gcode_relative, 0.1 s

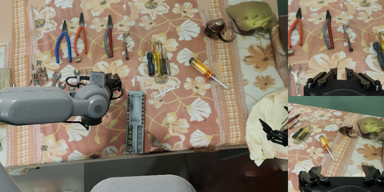R 294 -443 182, 72 31 -61, 39 -92 -1, 89. L 481 50 69, 58 -13 -81, -13 -99 7, 19. Camera 112 -40 1167, 25 -1 -97, -5 -100 0

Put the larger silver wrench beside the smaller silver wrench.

T2 G91 G1 X-13.7 Y27.5 Z-5.9 A1.1 B1.8 C6.3 S20.1
